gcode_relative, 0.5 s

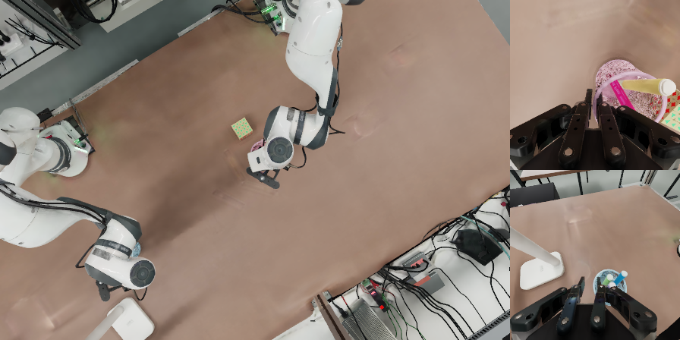R 469 -529 149, -13 -52 -85, -97 24 0, 26. L 428 134 90, -2 0 -100, -87 -49 2, 5. Camera 476 29 1382, -4 2 -100, 53 85 0

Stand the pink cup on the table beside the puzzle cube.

T1 G91 G1 X-1.2 Y0.7 Z0.9 A0.3 B0.0 C0.1 S26.0
T2 G91 G1 X-0.1 Y0.5 Z-0.7 A-0.1 B-0.2 C0.1 S0.2
